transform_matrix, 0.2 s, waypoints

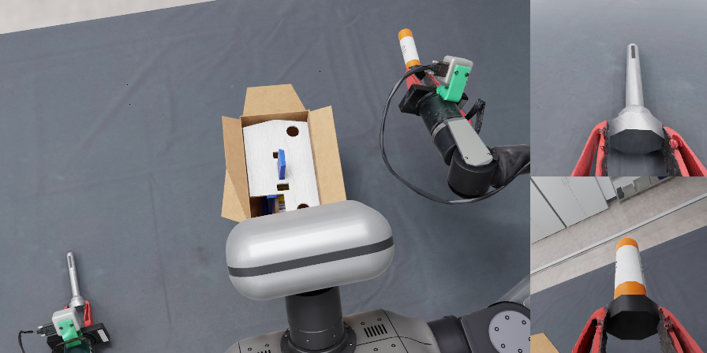R 455 -297 360, 94 -2 -33, -15 -92 -36, 33. L 259 409 21, 91 5 -42, 6 -100 0, 33. Camera -26 80 1287, 36 -8 -93, -22 -98 0
right matrix: 0.298 -0.153 0.942 0.455 -0.395 -0.918 -0.025 -0.297 0.869 -0.365 -0.334 0.360; gripper: 0.033
left matrix: 0.416 0.058 0.908 0.259 0.023 -0.998 0.053 0.409 0.909 -0.002 -0.416 0.021; gripper: 0.033

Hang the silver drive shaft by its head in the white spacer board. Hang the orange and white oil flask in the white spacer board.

right matrix: 0.594 -0.098 0.799 0.441 -0.282 -0.955 0.093 -0.181 0.754 -0.281 -0.594 0.389; gripper: 0.001
left matrix: 0.424 0.054 0.904 0.259 0.021 -0.999 0.050 0.409 0.906 -0.002 -0.424 0.021; gripper: 0.000
